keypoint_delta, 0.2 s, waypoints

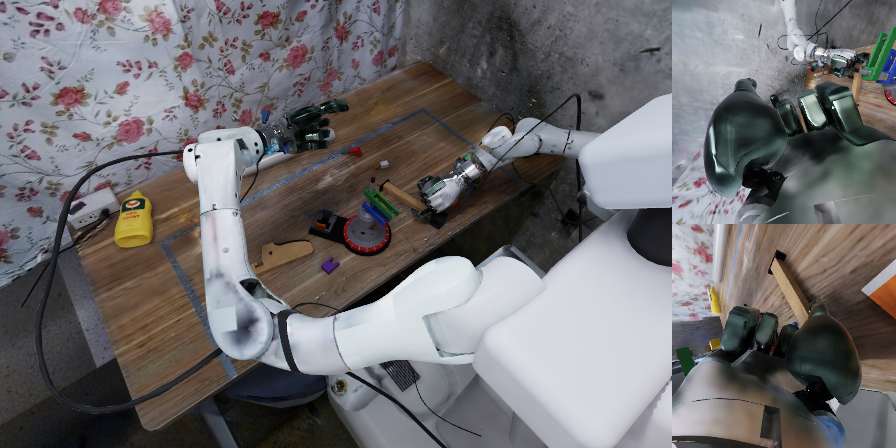R 250 974 784, -34 89 32, 68 -1 73, 37, tips 40 -133 244, 42 -181 245, 37 -138 147, 59 -137 142, 72 -143 123. L 16 556 712, 97 -22 13, 9 77 63, 34, tips -34 149 231, -32 194 230, -9 153 138, 12 156 132, 27 165 118. Camera 1002, 0 81 59, 100 0 0

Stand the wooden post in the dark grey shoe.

R496511503497500496503500503t500500500i500500500 L500500500501503503500496497t500500500i500500500r500500500
